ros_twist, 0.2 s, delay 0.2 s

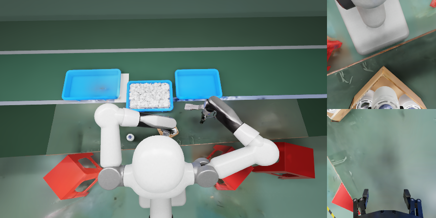R 358 -320 164, 0 0 -100, 96 -28 0, 68. L 268 -58 116, 0 0 -100, 33 94 0, 52. Camera 56 -20 1273, 32 -2 -95, -3 -100 1

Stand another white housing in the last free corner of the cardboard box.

right_twist: {linear: {x: 0.000, y: 0.000, z: 0.000}, angular: {x: 0.00, y: 0.00, z: 0.00}}
right_gripper: {position: 0.069}
left_twist: {linear: {x: 0.003, y: 0.000, z: -0.065}, angular: {x: 0.01, y: -0.01, z: 0.00}}
left_gripper: {position: 0.011}
